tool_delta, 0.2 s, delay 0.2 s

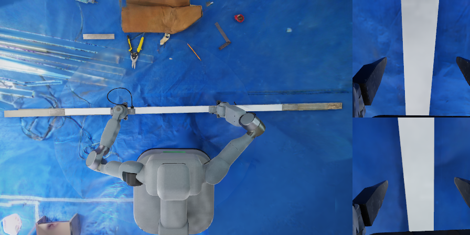R 322 2318 -41, -1 100 1, -2 -1 100, 82. L -356 2318 -58, 0 100 0, 2 0 -100, 83. Camera 2408, 1 100 -5, 100 -1 0

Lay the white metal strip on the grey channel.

R499466435500500500501 L500533435500500500501
